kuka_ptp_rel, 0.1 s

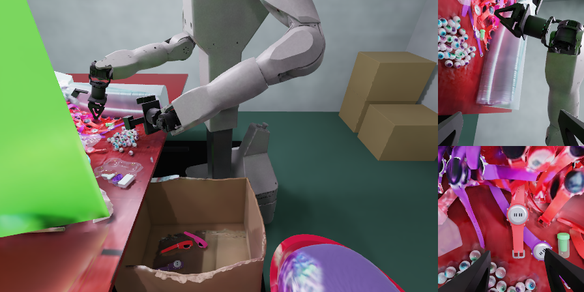R joints -14 -2 27 74 -60 -52 -56, 597 -37 115, 32 -3 -95, -9 -100 1, 51. L joints -21 51 -17 -96 101 39 30, 383 234 219, 41 -89 -21, 4 -21 98, 89. Torso joints -116. Base. Camera 358 1115 633, -25 -79 -56, -95 31 0

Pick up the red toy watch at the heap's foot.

R: PTP_REL {A1 -0.36, A2 -0.29, A3 0.02, A4 -0.78, A5 0.03, A6 0.29, A7 0.52}
R: GRIP(50.6)
